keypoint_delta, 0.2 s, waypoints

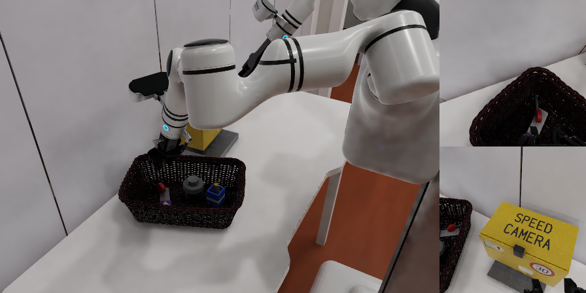R 67 501 1048, -60 80 -1, -2 -1 100, 35. L -137 586 750, -26 91 32, 79 1 62, 25. Camera 731, 0 58 81, 100 0 0

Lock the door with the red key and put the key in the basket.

done
